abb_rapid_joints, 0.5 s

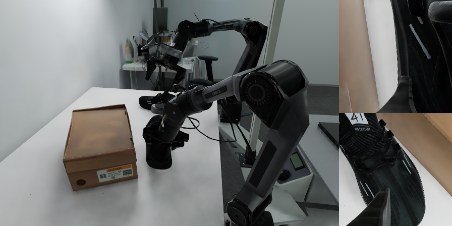R joints 14 71 -63 40 57 -79, 285 -110 252, 34 60 -73, 94 -29 20, 99. L joints -42 81 -44 -11 26 49, 246 74 99, 31 -38 -87, -94 -24 -23, 72. Camera 121 661 552, 14 -86 -48, -99 -16 0
T_ROB_R: MoveAbsJ [13.6,71.5,-62.6,40.3,57.3,-79.0], vmax, fine, tool0;
T_ROB_R: g_MoveTo 99.1;
T_ROB_L: MoveAbsJ [-42.2,80.8,-43.6,-11.4,25.6,49.1], vmax, fine, tool0;
T_ROB_L: g_MoveTo 71.6;

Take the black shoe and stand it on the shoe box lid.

T_ROB_R: MoveAbsJ [26.3,69.6,-63.3,36.0,56.5,-80.7], vmax, fine, tool0;
T_ROB_R: g_MoveTo 100.4;
T_ROB_L: MoveAbsJ [-37.3,67.0,-43.7,-19.9,34.9,68.4], vmax, fine, tool0;
T_ROB_L: g_MoveTo 54.8;
